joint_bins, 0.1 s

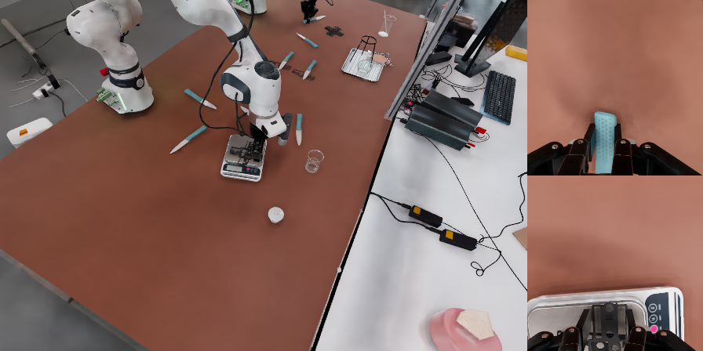R joints -3 28 1 -118 0 146 -18, 592 -544 53, 0 0 -100, 27 -96 0, 41. L joints -9 6 15 -166 -28 172 152, 322 606 16, 1 -4 -100, -89 46 -3, 23. Camera 866 -1163 848, -21 55 -81, 88 46 8

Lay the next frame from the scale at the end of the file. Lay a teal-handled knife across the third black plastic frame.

129 123 129 125 128 126 127 3 127 120 134 126 152 122 107 0
